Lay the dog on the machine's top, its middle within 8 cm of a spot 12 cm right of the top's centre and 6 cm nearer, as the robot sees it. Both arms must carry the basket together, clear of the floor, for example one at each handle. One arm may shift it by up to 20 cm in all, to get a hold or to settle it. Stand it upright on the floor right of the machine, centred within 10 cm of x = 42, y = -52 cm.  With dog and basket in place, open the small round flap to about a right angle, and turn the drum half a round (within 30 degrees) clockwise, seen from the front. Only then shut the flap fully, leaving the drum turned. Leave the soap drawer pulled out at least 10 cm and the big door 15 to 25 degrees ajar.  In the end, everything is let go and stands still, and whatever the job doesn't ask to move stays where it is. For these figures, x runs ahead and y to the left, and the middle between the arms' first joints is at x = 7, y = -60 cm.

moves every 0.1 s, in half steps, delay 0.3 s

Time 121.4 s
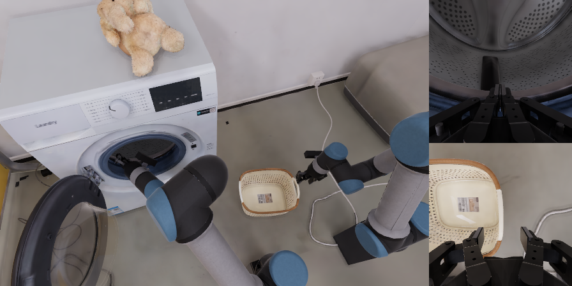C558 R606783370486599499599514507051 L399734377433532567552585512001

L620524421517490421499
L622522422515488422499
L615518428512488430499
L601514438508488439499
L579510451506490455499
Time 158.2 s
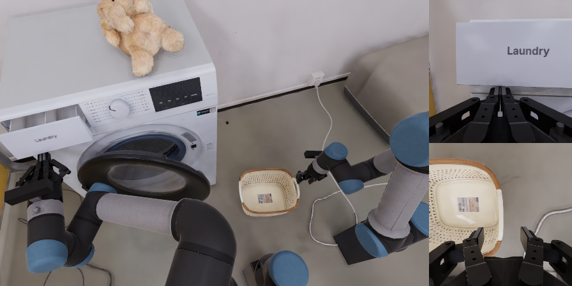C558 R606783370486599499599514507051 L378656336462506592592500539001

L512498468
L512498468
L512498468
L512498468
L512498468
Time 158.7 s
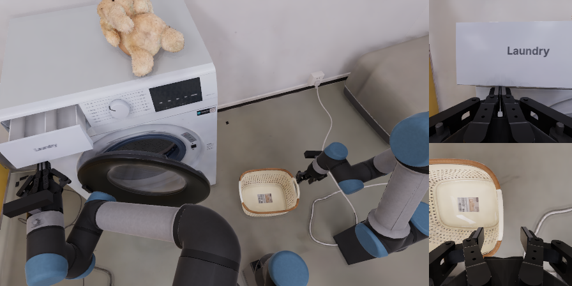C558 R606783370486599499599514507051 L381656329462506592592500539001

L513498466
L511498472
L509498478
L506500485
L507504488
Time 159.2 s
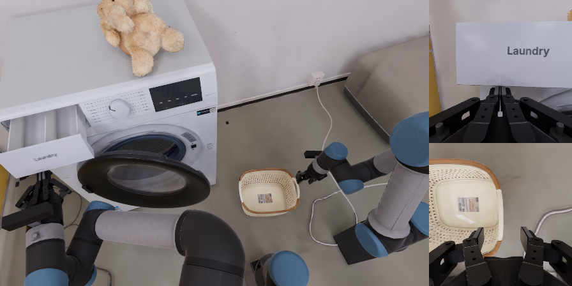C558 R606783370486599499599514507051 L383656321462506592592500539001

L505510493
L503518497
L501518498
L499518497
L499514497
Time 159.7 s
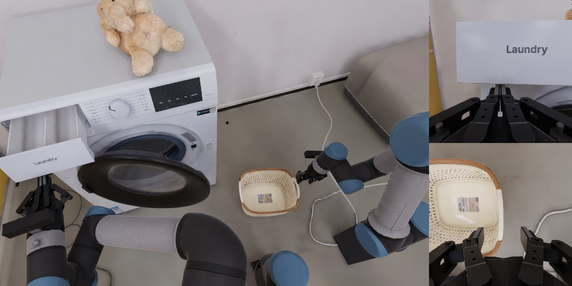C558 R606783370486599499599514507051 L384656319462505592592500539001

L499512497
L502512490
L505510482
L507508477
L506506479
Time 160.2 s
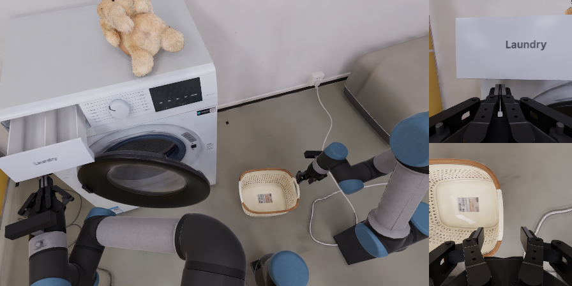C558 R606783370486599499599514507051 L385658318461505592592501539001

L505504482501500498516
L506502485501500498516
L505500487500500500516
L505500487
L504500491
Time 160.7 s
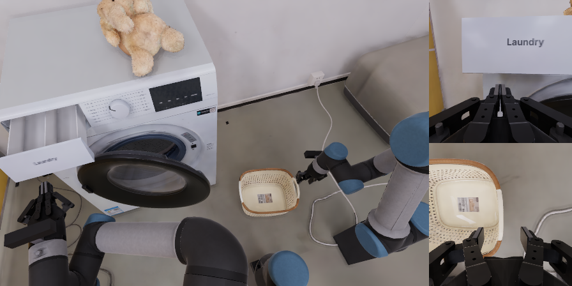C558 R606783370486599499599514507051 L386658314461505592592500539007

L504500491
L502500494
L505494487501500498540
L507488481501500498540
L506486479501500498540
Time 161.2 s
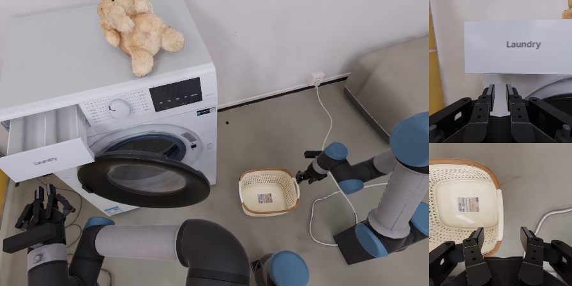C558 R606783370486599499599514507051 L387657311461505592592501539018

L502494488501500498529
L501500496500500500517
L500502500500500500506
hold
hold
